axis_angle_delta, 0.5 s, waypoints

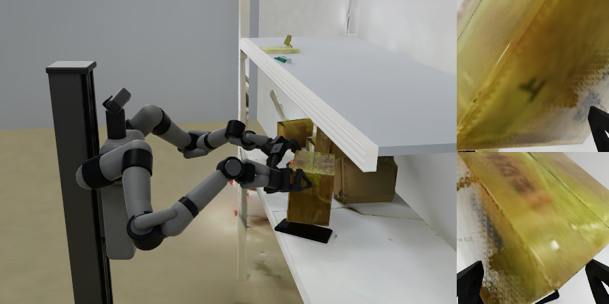R 600 -140 160, 75 52 -42, 66 -66 36, 90. L 617 48 140, 75 -45 -48, -66 -49 -57, 90. Base. Camera 423 -1641 814, -2 94 -34, 100 2 0

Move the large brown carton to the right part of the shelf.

right position: 0.8 -7.1 -0.1; rotation: 0.02 0.31 -0.95 1.2; gripper: 8.9
left position: 1.5 -7.1 -0.1; rotation: 0.03 0.08 -1.00 1.6; gripper: 8.9
base: 0.0 0.0 0.0
